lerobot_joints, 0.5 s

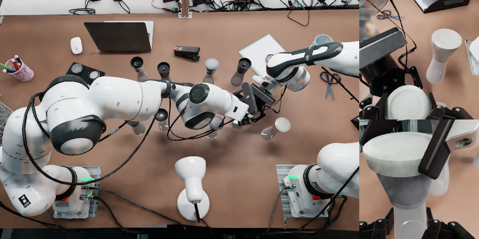R joints -34 33 49 -139 29 125 -144, 275 -252 68, -62 59 -51, 69 72 0, 52. L joints -51 41 -21 -98 3 177 17, 275 -259 174, 9 -67 -74, -99 -13 0, 64. Camera -44 18 1044, 32 2 -95, -1 -100 -2
{"right_j1.pos": -34.5, "right_j2.pos": 33.0, "right_j3.pos": 49.3, "right_j4.pos": -139.0, "right_j5.pos": 29.5, "right_j6.pos": 124.8, "right_j7.pos": -144.4, "right_grip.pos": 59, "left_j1.pos": -50.8, "left_j2.pos": 41.0, "left_j3.pos": -20.8, "left_j4.pos": -97.7, "left_j5.pos": 3.5, "left_j6.pos": 176.7, "left_j7.pos": 16.8, "left_grip.pos": 73}

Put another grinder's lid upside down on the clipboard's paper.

{"right_j1.pos": -34.8, "right_j2.pos": 33.6, "right_j3.pos": 49.3, "right_j4.pos": -139.1, "right_j5.pos": 28.8, "right_j6.pos": 125.5, "right_j7.pos": -144.4, "right_grip.pos": 13, "left_j1.pos": -50.6, "left_j2.pos": 39.6, "left_j3.pos": -21.0, "left_j4.pos": -98.0, "left_j5.pos": 3.2, "left_j6.pos": 175.5, "left_j7.pos": 16.5, "left_grip.pos": 27}
